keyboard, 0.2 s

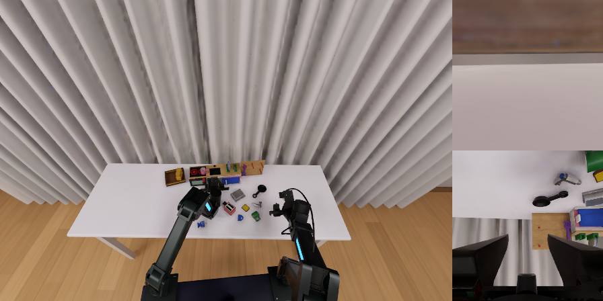R 277 862 425, -6 64 76, -100 0 -8, 50. L -77 978 648, -7 19 98, -100 -1 -7, 39. Camera 1016, 0 73 68, 100 0 0

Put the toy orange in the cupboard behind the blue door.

L> f1 w3 x13
